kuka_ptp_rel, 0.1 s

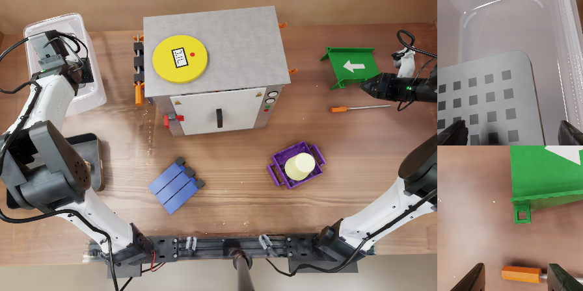R joints -33 121 97 -51 -40 -25, 442 -411 122, 52 41 -75, 9 -90 -44, 37. L joints 17 118 89 -16 -10 16, 517 462 131, 60 38 -70, 24 -92 -29, 57. Camera 64 30 783, 30 0 -96, -2 -100 -1

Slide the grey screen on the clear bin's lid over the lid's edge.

R: PTP_REL {A1 -0.34, A2 0.74, A3 1.50, A4 -0.74, A5 0.79, A6 -0.94}
R: GRIP(37.9)
L: GRIP(55.7)
